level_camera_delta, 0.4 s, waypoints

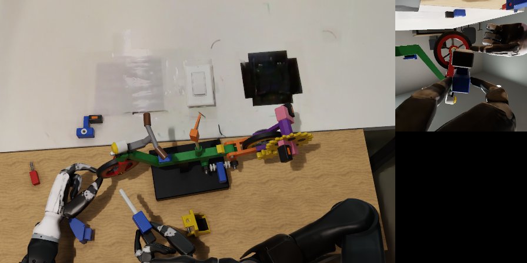R -103 972 165, -54 17 82, -84 -7 -54, 22, tips 15 89 169, 14 129 188, 6 91 124, -8 97 116, -31 110 118. L -206 993 280, 90 1 43, -43 -4 90, 11, tips -11 102 161, -12 140 168, -3 110 116, 11 112 111, 35 114 109. Camera 1118, 0 94 35, 100 0 0

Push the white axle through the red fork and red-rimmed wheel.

R485518507507510497478t500500500i500499500 L500500500500500500489t500500500i500500500
